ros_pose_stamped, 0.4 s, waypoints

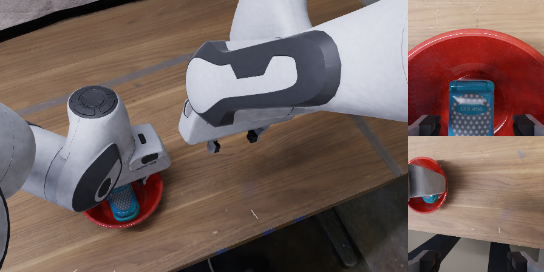R 394 -187 213, -12 21 -97, 1 -98 -21, 62. L 472 7 55, 2 0 -100, 1 -100 0, 66. Camera 22 29 883, 50 -22 -84, -40 -92 0
right_pose: {position: {x: 0.3937, y: -0.1875, z: 0.2130}, orientation: {x: -0.993, y: -0.012, z: 0.057, w: 0.104}}
right_gripper: {position: 0.0621}
left_pose: {position: {x: 0.4718, y: 0.0068, z: 0.0550}, orientation: {x: 1.000, y: 0.004, z: 0.010, w: 0.002}}
left_gripper: {position: 0.0655}

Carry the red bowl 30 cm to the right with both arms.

right_pose: {position: {x: 0.4484, y: -0.1526, z: 0.1524}, orientation: {x: -0.983, y: -0.023, z: 0.084, w: 0.160}}
right_gripper: {position: 0.0554}
left_pose: {position: {x: 0.4699, y: 0.0390, z: 0.0886}, orientation: {x: 0.998, y: -0.005, z: -0.032, w: 0.063}}
left_gripper: {position: 0.0588}
